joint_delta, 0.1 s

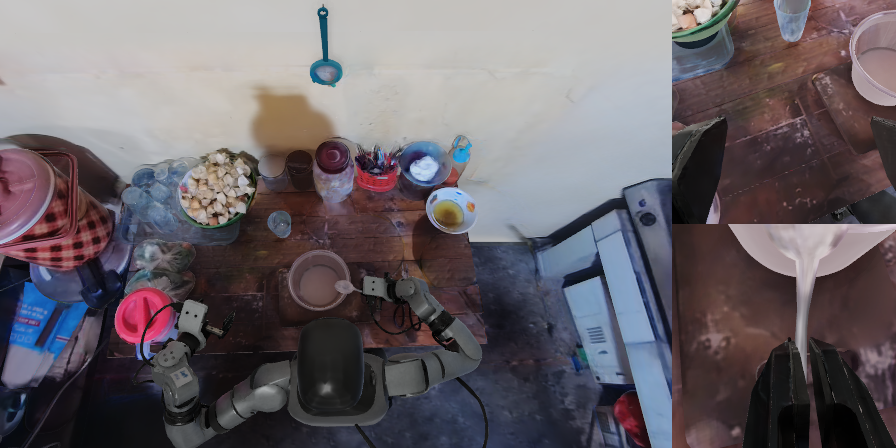R joints -22 -58 24 -25 21 30 51, 229 -84 61, 15 69 -71, 99 -13 7, 6. L joints 40 66 105 -37 -61 85 -57, 164 282 249, 75 -28 -60, -36 -93 -1, 80. Camera 8 -3 1114, 38 -1 -92, -4 -100 -1

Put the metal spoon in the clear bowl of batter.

R499500502493502515495494
